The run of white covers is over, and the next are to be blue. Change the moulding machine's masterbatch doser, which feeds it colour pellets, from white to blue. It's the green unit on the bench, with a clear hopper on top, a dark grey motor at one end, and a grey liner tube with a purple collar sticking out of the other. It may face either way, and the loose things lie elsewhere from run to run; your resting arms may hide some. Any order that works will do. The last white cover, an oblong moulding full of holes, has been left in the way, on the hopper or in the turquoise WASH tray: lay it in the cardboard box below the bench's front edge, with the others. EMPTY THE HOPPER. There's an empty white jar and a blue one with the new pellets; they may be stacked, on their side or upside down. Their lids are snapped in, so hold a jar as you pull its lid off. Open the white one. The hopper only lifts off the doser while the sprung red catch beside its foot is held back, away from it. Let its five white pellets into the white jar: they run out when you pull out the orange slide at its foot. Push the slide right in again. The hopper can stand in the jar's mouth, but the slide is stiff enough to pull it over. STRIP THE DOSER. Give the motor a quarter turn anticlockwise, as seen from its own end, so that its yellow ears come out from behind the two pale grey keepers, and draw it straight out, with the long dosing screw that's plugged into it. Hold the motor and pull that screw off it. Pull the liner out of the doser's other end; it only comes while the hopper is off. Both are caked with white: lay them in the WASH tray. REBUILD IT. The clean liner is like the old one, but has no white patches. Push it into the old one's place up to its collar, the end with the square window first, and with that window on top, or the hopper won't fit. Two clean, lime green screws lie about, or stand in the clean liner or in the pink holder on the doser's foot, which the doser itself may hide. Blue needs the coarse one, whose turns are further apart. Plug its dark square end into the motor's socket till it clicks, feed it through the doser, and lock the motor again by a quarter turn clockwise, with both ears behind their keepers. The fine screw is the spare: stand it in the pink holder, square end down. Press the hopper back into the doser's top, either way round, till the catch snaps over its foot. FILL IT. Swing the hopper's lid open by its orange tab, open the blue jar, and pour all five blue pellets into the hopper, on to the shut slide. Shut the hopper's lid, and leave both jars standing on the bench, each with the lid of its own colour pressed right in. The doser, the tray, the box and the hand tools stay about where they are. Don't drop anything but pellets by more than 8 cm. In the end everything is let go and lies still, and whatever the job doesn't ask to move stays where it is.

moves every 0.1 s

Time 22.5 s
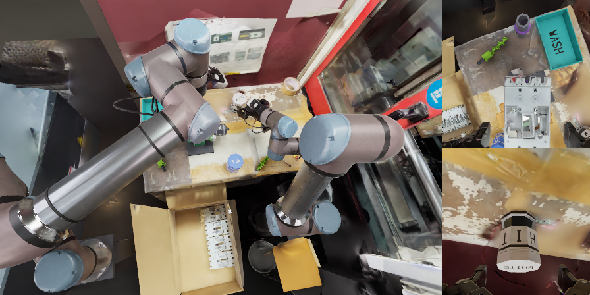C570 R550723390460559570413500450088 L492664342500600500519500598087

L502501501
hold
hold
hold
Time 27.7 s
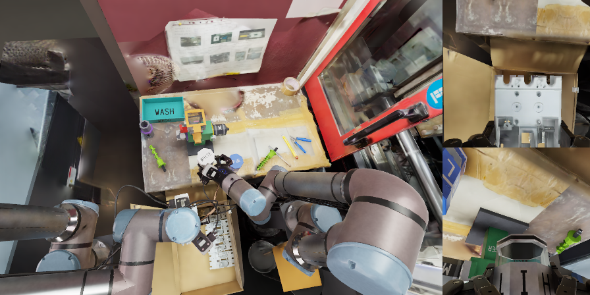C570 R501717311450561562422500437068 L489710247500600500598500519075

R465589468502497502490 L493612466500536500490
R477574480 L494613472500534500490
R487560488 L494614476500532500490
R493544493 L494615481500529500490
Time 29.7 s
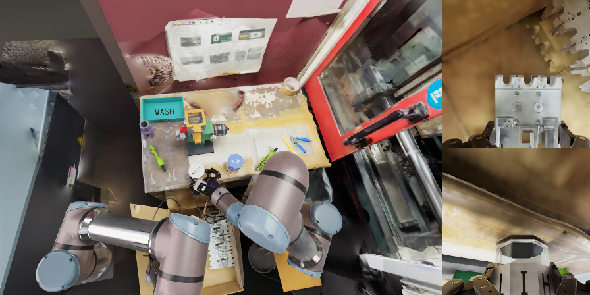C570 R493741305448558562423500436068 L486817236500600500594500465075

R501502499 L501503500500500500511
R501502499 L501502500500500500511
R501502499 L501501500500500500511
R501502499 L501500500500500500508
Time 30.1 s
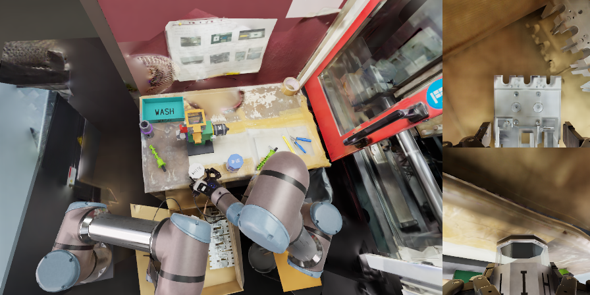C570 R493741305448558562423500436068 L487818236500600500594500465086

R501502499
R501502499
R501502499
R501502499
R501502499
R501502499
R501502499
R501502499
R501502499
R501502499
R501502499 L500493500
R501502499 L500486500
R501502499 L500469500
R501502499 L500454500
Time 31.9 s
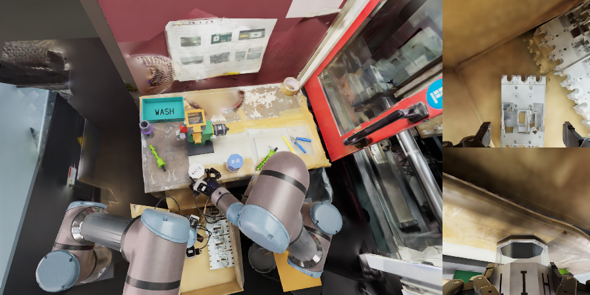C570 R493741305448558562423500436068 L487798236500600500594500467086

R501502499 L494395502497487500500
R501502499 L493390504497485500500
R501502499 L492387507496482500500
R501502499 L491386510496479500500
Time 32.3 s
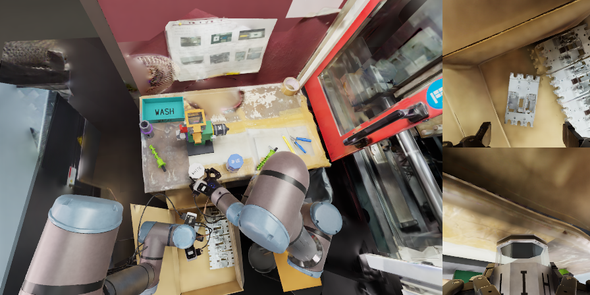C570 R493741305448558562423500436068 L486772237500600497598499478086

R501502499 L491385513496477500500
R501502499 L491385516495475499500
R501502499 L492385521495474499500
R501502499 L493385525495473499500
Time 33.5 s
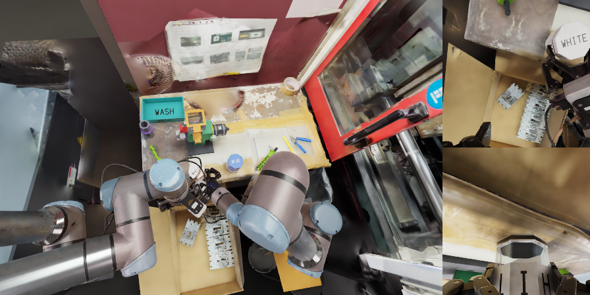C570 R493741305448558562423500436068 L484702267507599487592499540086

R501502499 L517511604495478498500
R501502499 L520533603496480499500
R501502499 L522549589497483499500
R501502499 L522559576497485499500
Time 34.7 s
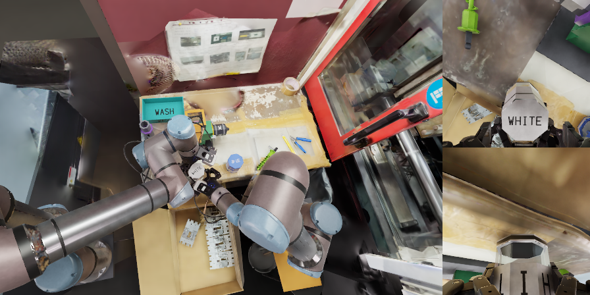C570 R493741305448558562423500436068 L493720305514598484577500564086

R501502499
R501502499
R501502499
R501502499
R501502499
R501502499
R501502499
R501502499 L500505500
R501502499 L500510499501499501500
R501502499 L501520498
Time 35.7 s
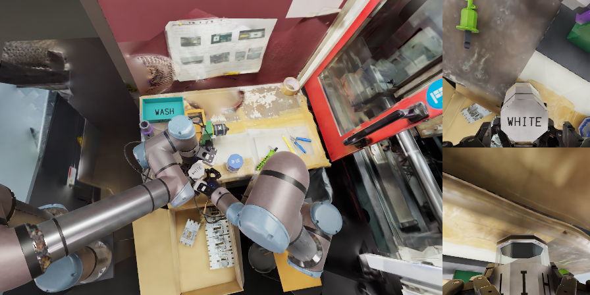C570 R493741305448558562423500436068 L494721304514598484577500564086

R501502499 L502529497
R501502499 L502530497
R501502499 L502528496
R501502499 L501520497
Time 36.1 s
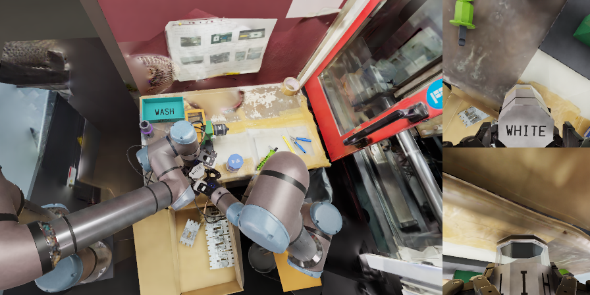C570 R493741305448558562423500436068 L494728304513598485576500565086

R501502499 L500513498
R501502499 L500508499500500500460
R501502499 L500504500500500500460
R501502499 L500502500500500500460
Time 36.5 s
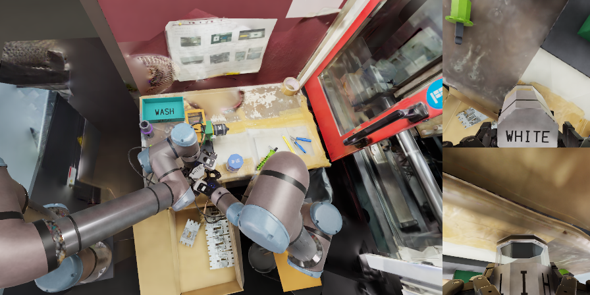C570 R493741305448558562423500436068 L495730303513598485576500565079

R501502499
R501502499 L500500500500500500460
R501502499 L500499500500500500460
R501502499 L499495500500500500460
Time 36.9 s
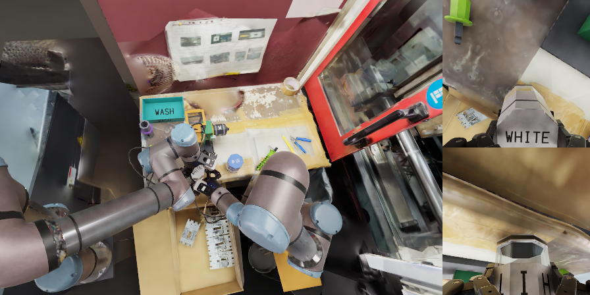C570 R493741305448558562423500436068 L495730303513598485576500565069

R501502499 L499491500500500500460
R501502499 L499486500
R501502499 L500480500
R502502500 L500468501
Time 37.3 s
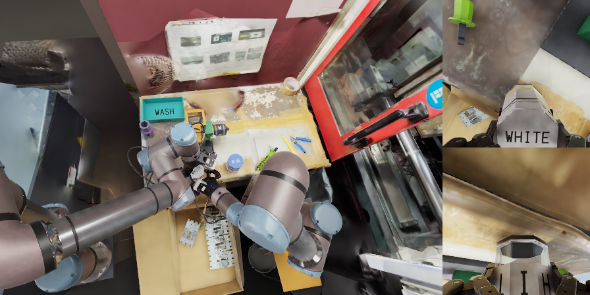C570 R493741305448558562423500436068 L494729303513598485576500565069

R502502500 L500458500
R502502500 L481457495500502500490
R502502500 L461459490500504500490
R502501500500500500521 L437479484500507500490
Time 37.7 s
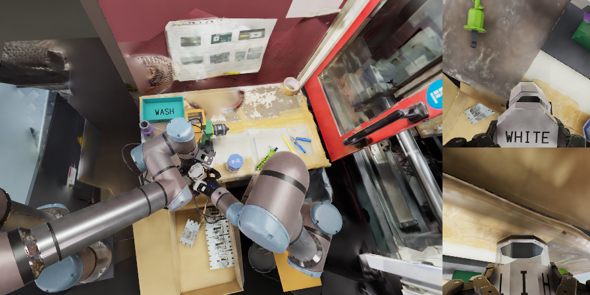C570 R493741305448558562423500436068 L492720303513598484577500564069

R502501499500500500521 L419499478500508500490
R502501499500500499521 L409518475500510499490
R502501499499500499521 L404531473500511499490
R502501499499500499520 L406544474500511499490
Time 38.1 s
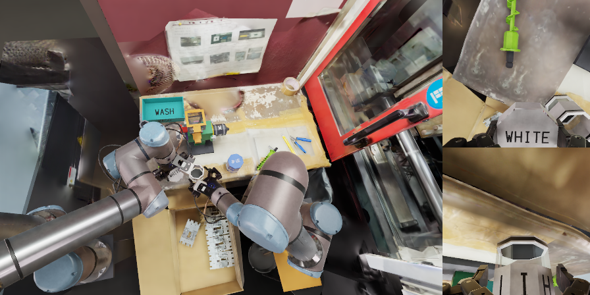C570 R493742305448559562423500436086 L470722297511598483582501558069

L409553474500511499490
L428559479499509499490
L446562484499507499490
L466554490500504499490
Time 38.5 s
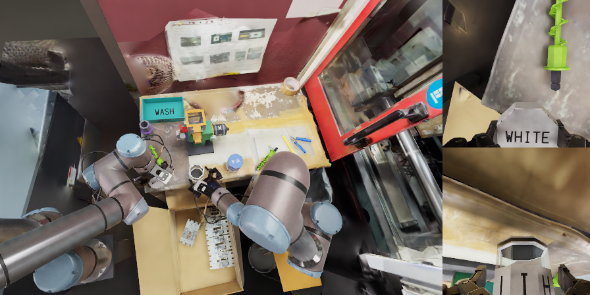C570 R494742305448559562423500436088 L451735292510598482586500551069

L481545494
L490534497
L495525499
L498516500
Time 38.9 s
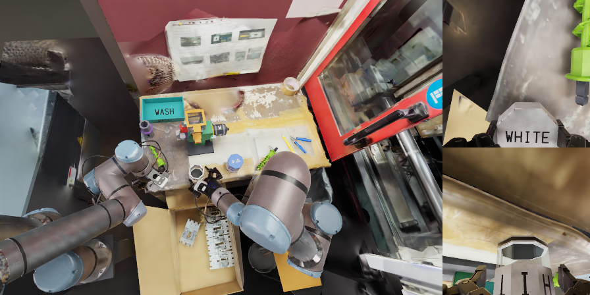C570 R494742305448559562423500436088 L448745291510598482587500550069

L499509500
L500505500500500500519
L500502501500500500519
L500500501500500500519
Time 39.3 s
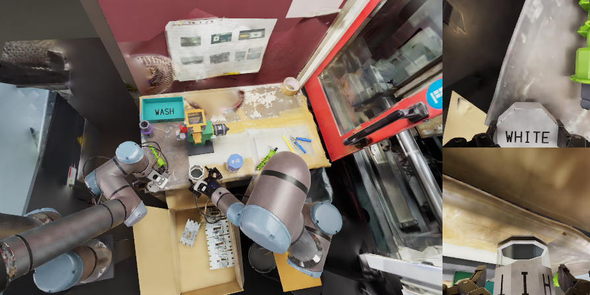C570 R494742305448559562423500436088 L448746291510598482587500550069

L500500501500500500519
L500499501500500500515
hold
hold
R504496496 L500492502
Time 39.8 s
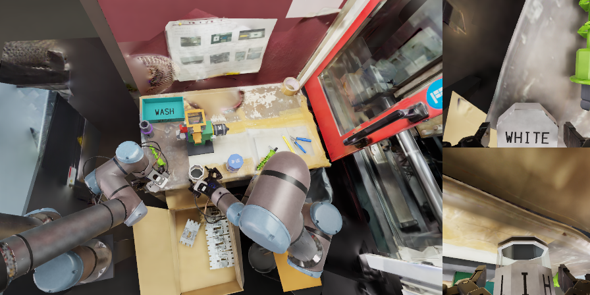C570 R494742305448559562423500436088 L448747291510598482587500550087

R508491491 L499484503
R517480480 L497466507500499499460
R526470470 L496450510500498499460
R533457470500496495500 L500433522500487495460
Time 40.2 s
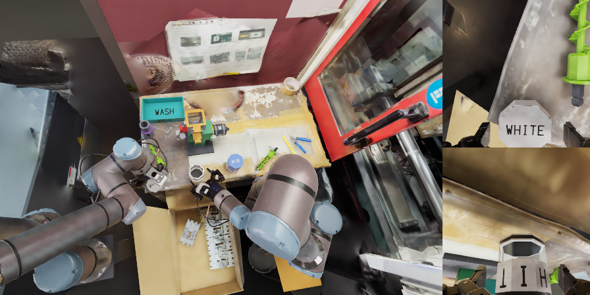C570 R496739302448559562423500436088 L447742292510598482586500550087

R538446473499491489500 L504421533500476490490
R535440493497484482500 L512415549498460484472
R531438512495477476500 L518412562497447478486
R526440530492470474500 L524414572493439473500
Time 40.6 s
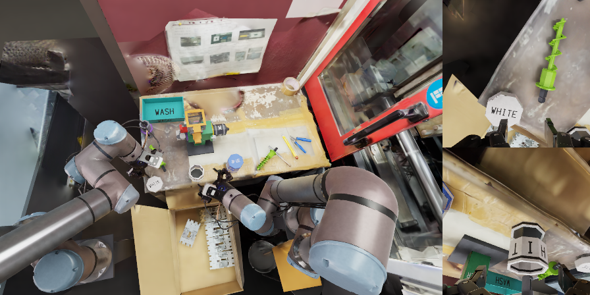C570 R504724299450567555432509427088 L450721303526596486568492573047

R522442541489465473500 L528416579491434469500
R518440551486458478500 L532419584487435467500
R516437558483453482500 L535422587485437466500
R515430567482448493500 L540437581485448469500
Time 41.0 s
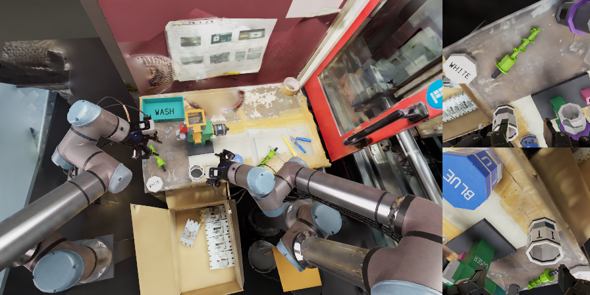C570 R508715308453580537454513412088 L456704320551586499523487596045

R514424575480445504500 L544451575486457472500
R512417584484447518500 L541473557489470479500
R510411592488452531500 L536490540492480485500
R501416592493462538500 L525498524495488491500
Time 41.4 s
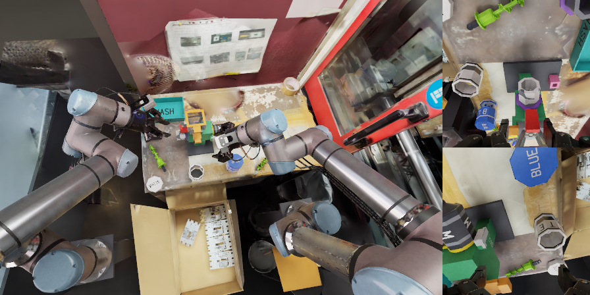C570 R510701323446584503492499400088 L466693337567574510488497599045

R493423592498472541500 L516502513497494494500
R486444574501483535500 L510502506499497497500
R481466553502491526500 L505501502
R485483531502496516500 L503501500
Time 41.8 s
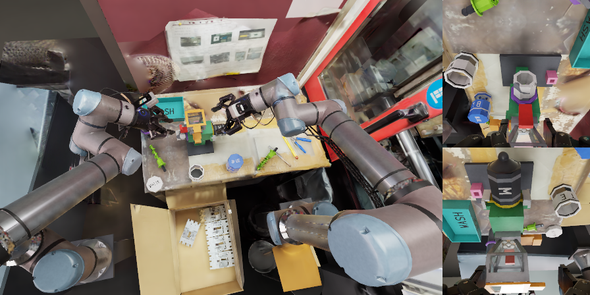C570 R507684343423562486516498401088 L470693340569571513482500598045

R489493516501498509500 L502500500
R494497508501499505500
R497499504
R499499502
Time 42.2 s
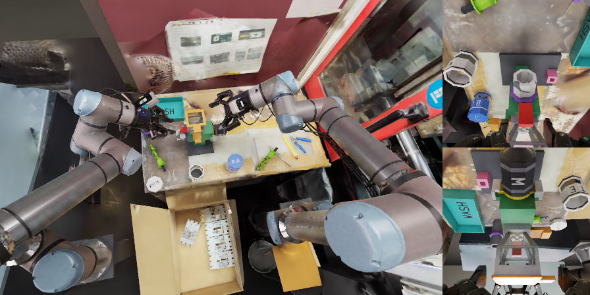C570 R505683346420558485518500402088 L470693340570571513482500598045

hold
hold
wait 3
R496504499 L504504502
R492508499 L508507504
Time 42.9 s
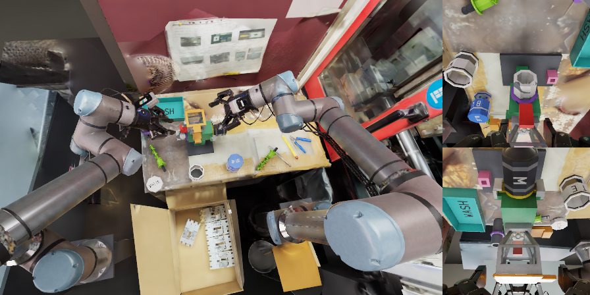C570 R505683347419557486518500402088 L471694340569571513482500598045

R483515498 L516515505
R475523497 L523521507
R471525496 L524521507
R470525495 L522520506
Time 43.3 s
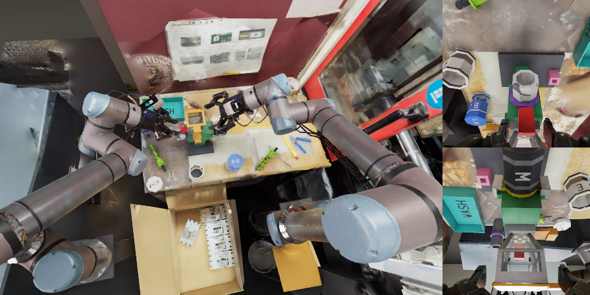C570 R500687346419557486518500402088 L475698341569571512482500598045

R473522495 L516513504
R477518495 L510508503
R484513496 L506504502
R490508497 L504501501
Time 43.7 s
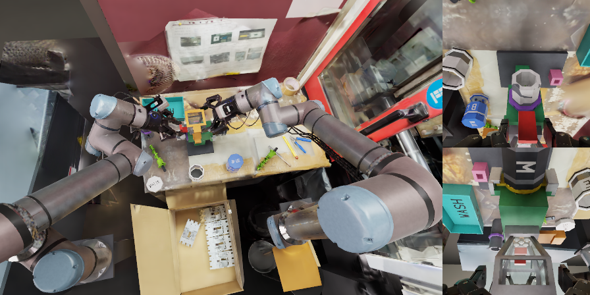C570 R495691346419557486518500402088 L478701342569571512482500598045

R495505497500500500460 L502500501500500500460
R497503498500500500460 L502499501500500500460
R499503498500500500460 L501499501500500500460
R499502499
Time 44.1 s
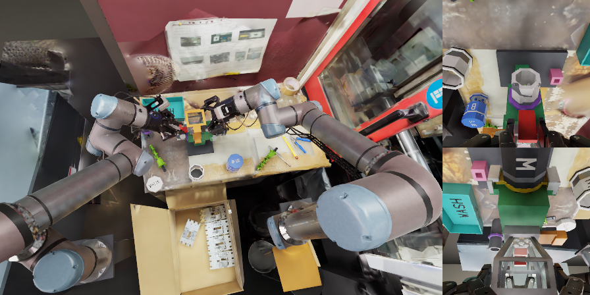C570 R494692345419557486518501402077 L478701342569571513482500598031

R499502499500500500460 L500500500500500500469
R500501499500500500460 L500500500500500500477
R500501499499500500460 L498500499500500500478
R500501499499500500460 L496500499500500500478
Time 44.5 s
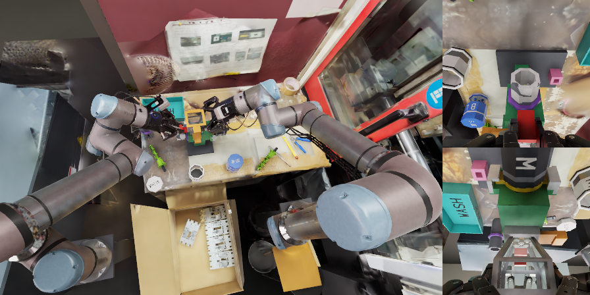C570 R494692345419557486518501402069 L478701342569571513482500598023

L494500499
L493500498
L493500498
L494500498
R500497499 L496500499
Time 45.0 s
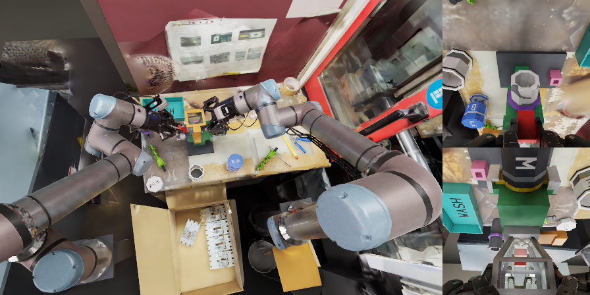C570 R493692345419557486518501402069 L477701342569571513482500598023

R500493499 L497500499
R500484499 L498500499
R500475499
R500468500
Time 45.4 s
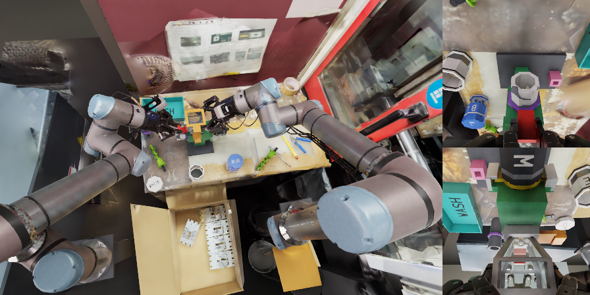C570 R494690345419557485518499402069 L476701342569571513482500598023

R500465500
R500472500
R500479500
R500487500
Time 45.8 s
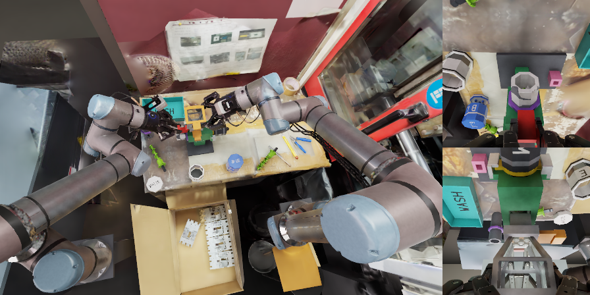C570 R494684345419557485518499402069 L476701342569571513482500598023

R500491501
R500494501
R500495501
R500496501
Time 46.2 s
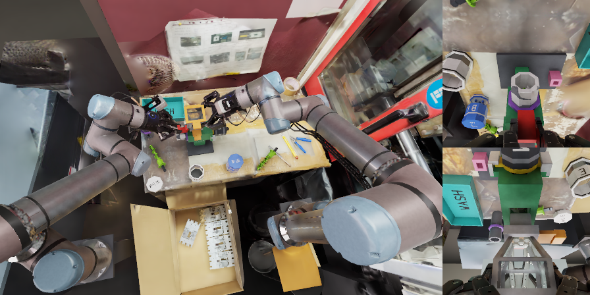C570 R494683345419557485518499402069 L476701342569571513482500598023

R500497500
hold
hold
hold
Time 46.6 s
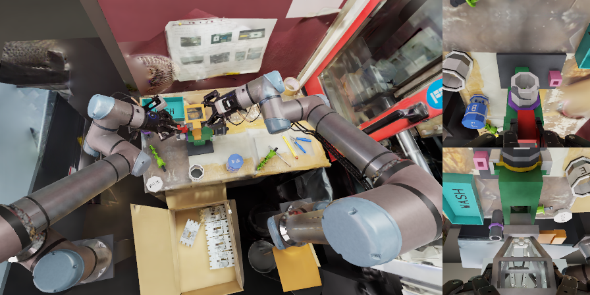C570 R494682345419557485518500402069 L476701342569571513482500598023

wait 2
L505500501
L509500502
L509500502500501500514
L508500502500501500511
L506500501500501500511
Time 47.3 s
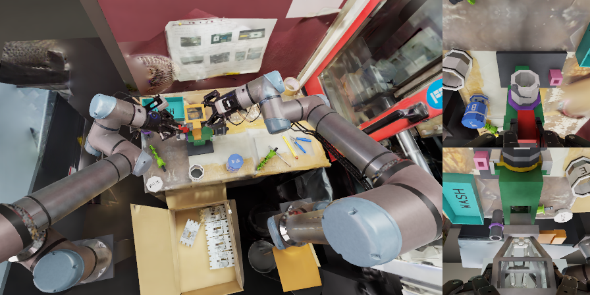C570 R494682345419557486518500402069 L477701342569571513483500598026

L504500501500500500511
R500500497498502496490 L498495500
R500498493495503492490 L492490499
R501496484489510479490 L479478496500500500526
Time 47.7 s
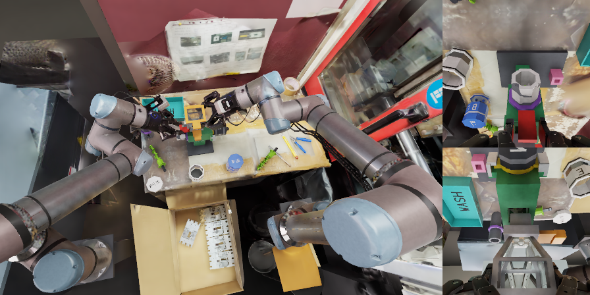C570 R494682344421559485516497401069 L477700342569571512483500598033

R501491476485516468490 L467465494500500500526
R502490470483526458490 L460472474500502499526
R503490466484535450490 L456482455500504498526
R503490464491545450490 L465509436500507496513
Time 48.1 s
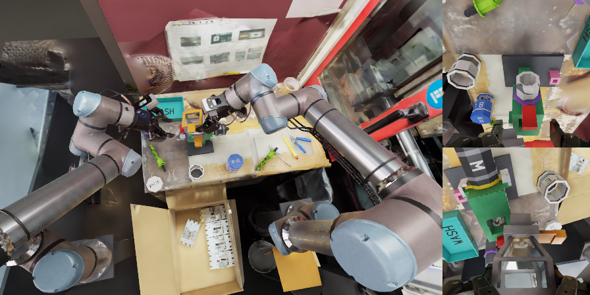C570 R494682337441580488495481402068 L469694337570571511484500599060

R504491464498553450490 L475532422501509495500
R504491464510559458490 L489551416501510494500
R504492464519563465490 L499564413501511494500
R503494462529565477490 L511567423501510494500
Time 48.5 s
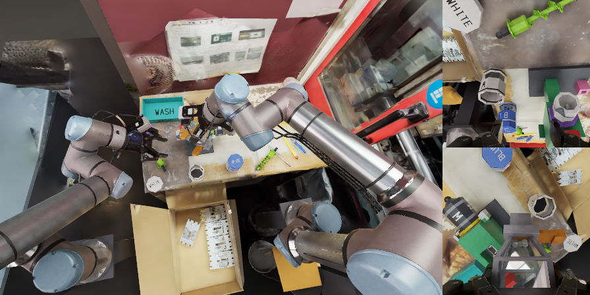C570 R495681328475596509447494415068 L465704318574567506492500600060

R502496460538566487490 L520568433500509495500
R500502456544564501490 L523556452500507496500
R500509451549562511490 L523544468500505498500
R499526445551556523490 L517528481500503499500
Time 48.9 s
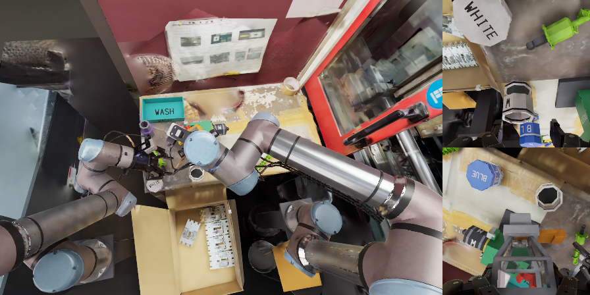C570 R495682319497589545414520454068 L470718305576565501499500600060

R499541440552550532490 L511517490
R499556444545538532490 L506509495
R500567451536527529490 L503505498
R502561464524517521490 L501502499
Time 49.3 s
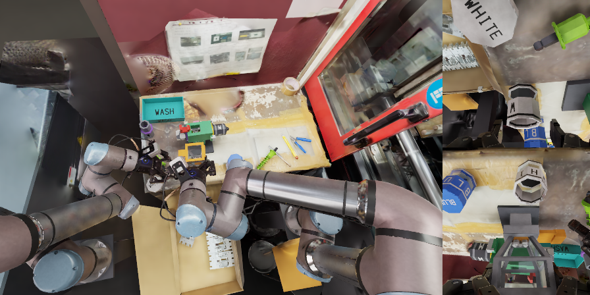C570 R494693308501568574401512491068 L472721303576565500500500600060

R502552476515509514490
R502535487508505508490
R501521493504502504490
R501511497502501502490
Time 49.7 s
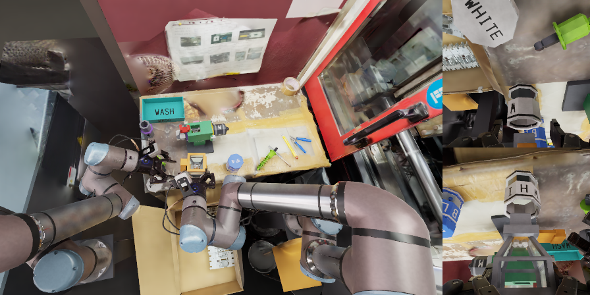C570 R495705303500558581400501499068 L472721303576565500500500600060

R500505498
R500502499
hold
hold
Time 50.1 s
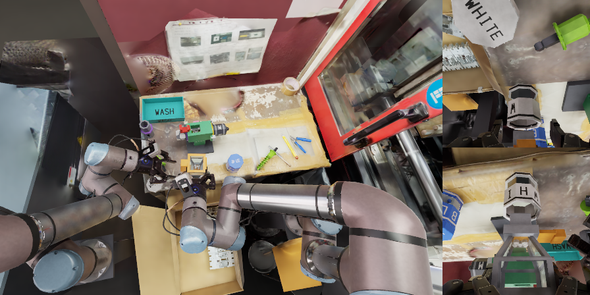C570 R495706302500557582400500499068 L472721303576565500500500600060

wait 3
R499503500501499501490
R498507499502498501490
R498512499
R498517499
R499520499
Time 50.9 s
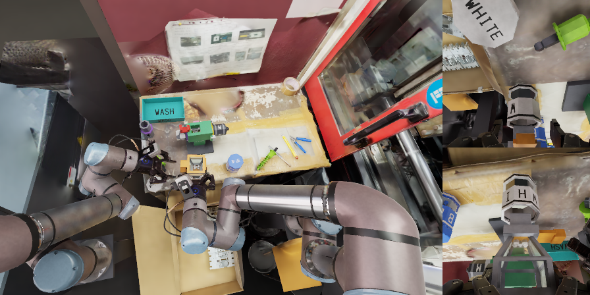C570 R494707302498556583400499498068 L472721303576565500499500600060

R499522500
R500521500
R500519500
R500517500
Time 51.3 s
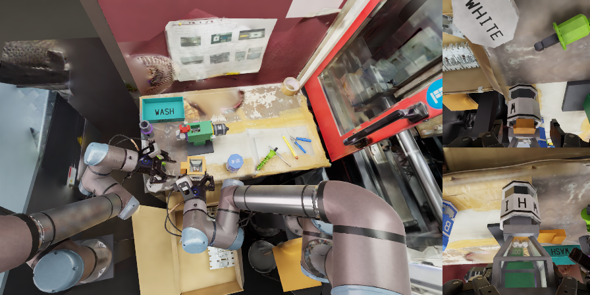C570 R494713302498556583400499498068 L472721303576565500500500600060

R500516500
R500512500
R500508500
R500504500
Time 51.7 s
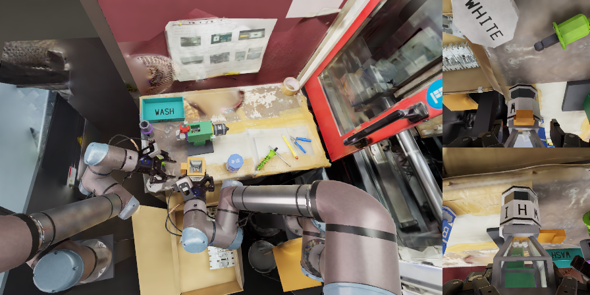C570 R494716302498556583400499498068 L472721303576565500500500600060

R500502500
hold
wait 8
L504506500499499500500
L508510500
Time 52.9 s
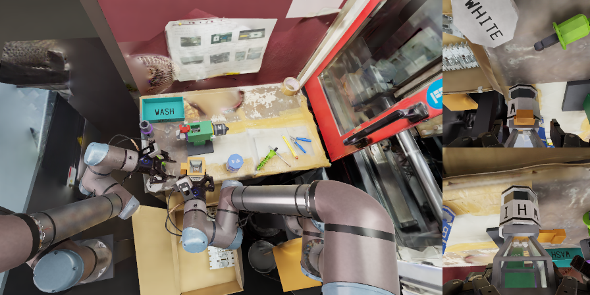C570 R494716302498555583400499498069 L472722303576565500499500600060

L517518500
L524524501499499500500
L525524501
L523521501
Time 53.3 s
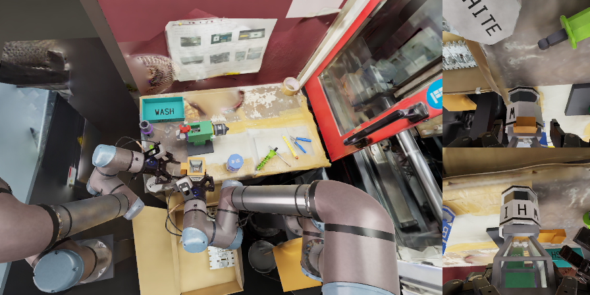C570 R494716302498555583400499498069 L477726303576565500499501600060

L517515500
L511509500
L506505500500500500460
L503503500500500500460
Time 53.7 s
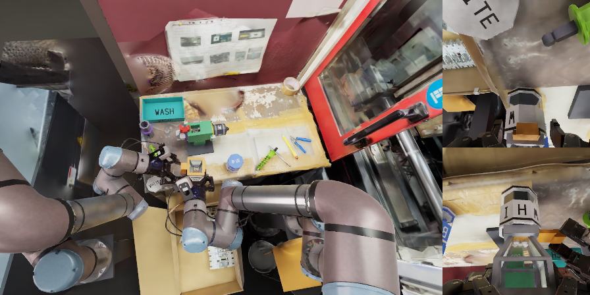C570 R494716302498555583400499498069 L480729303576565500499501600060

L501501500500500500460
hold
L500500500500500500460
L500500500500500500465
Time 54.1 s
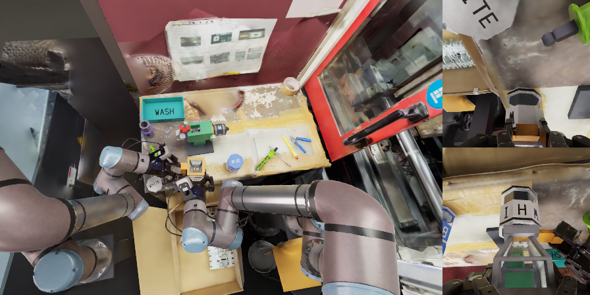C570 R494716302498555583400499498069 L480729303576565501498501600035

L496500500500500500466
L491500499500500500466
L485500499
L480500499
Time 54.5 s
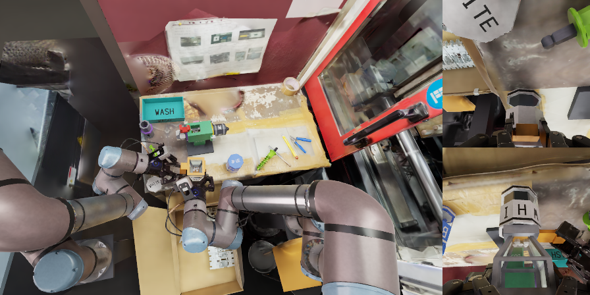C570 R494716302497555583400499498069 L479729303576565501498501600035

L478500499
L477500499
L482500499
L488500499
